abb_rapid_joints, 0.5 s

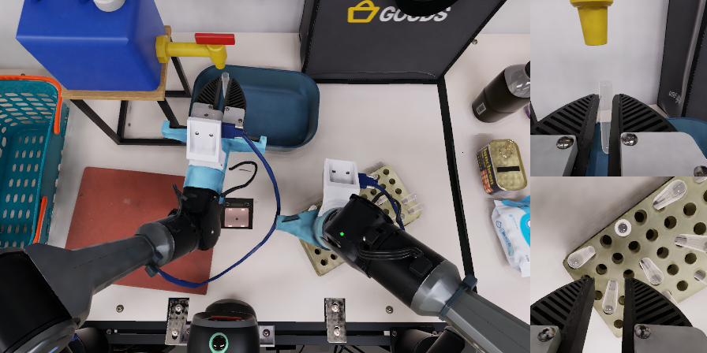R joints 43 82 -50 -8 56 56, 204 -127 215, 17 0 -98, -10 -99 -2, 24. L joints -49 110 -45 -43 -65 22, 427 44 298, 99 -15 -3, -16 -99 -4, 9. Camera 112 -23 849, 28 0 -96, 0 -100 0
T_ROB_R: MoveAbsJ [43.4,81.9,-49.6,-8.3,55.7,55.6], vmax, fine, tool0;
T_ROB_R: g_MoveTo 24.4;
T_ROB_L: MoveAbsJ [-49.1,109.9,-45.4,-43.0,-64.8,22.4], vmax, fine, tool0;
T_ROB_L: g_MoveTo 9.1;

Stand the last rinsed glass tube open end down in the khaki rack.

T_ROB_R: MoveAbsJ [45.7,71.9,-53.9,-11.4,63.3,49.5], vmax, fine, tool0;
T_ROB_R: g_MoveTo 30.1;
T_ROB_L: MoveAbsJ [-49.9,110.1,-46.7,-44.1,-64.9,15.8], vmax, fine, tool0;
T_ROB_L: g_MoveTo 0.0;
